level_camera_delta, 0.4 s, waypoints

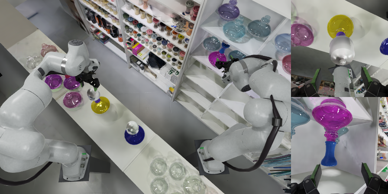R 538 1019 762, -6 41 91, -99 11 -12, 88. L -372 990 516, -7 97 -21, 94 0 -33, 87. Camera 1308, -1 91 41, 100 1 0

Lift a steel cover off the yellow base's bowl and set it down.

R528498528504514513500 L500500500500500500500
